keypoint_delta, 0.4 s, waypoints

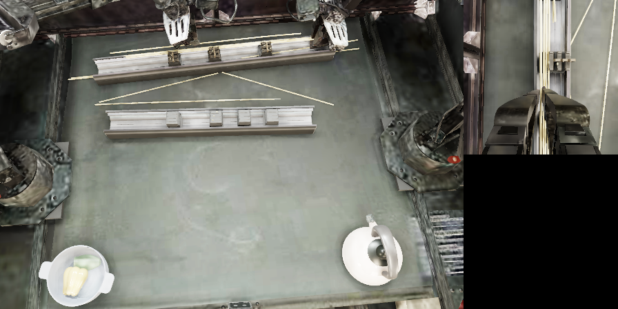R 211 794 616, -38 92 -4, 14 1 -99, 1. L -94 750 592, 38 93 4, 13 -1 -99, 2. Camera 831, 0 93 36, 100 0 0

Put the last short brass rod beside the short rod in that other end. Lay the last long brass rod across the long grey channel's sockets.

R504501503501500494500499503 L500490499504498508505498499
